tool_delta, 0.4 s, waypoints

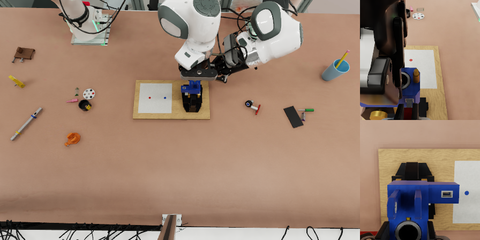R 64 713 428, -1 100 0, -100 -1 1, 46. L 115 717 447, -75 66 1, 1 -1 100, 13. Camera 936, 0 95 32, 100 0 0

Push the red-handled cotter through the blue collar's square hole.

R500500500500500500460 L502499504500500500490
